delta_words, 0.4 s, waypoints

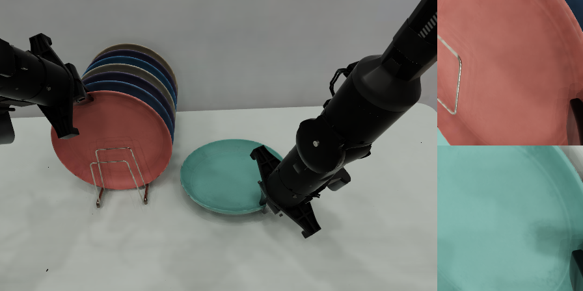R 63 398 362, -25 89 38, 48 46 -75, 4. L -224 233 449, 11 64 76, -29 -71 64, 4. Camera 422, -3 60 80, 100 4 0

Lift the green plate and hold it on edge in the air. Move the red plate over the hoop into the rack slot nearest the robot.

R right 27 up 41 away 35 tipaway 10 ccw 8 tipright 4 close 4 L right 2 up 32 near 7 tipaway 4 tipleft 2 close 4
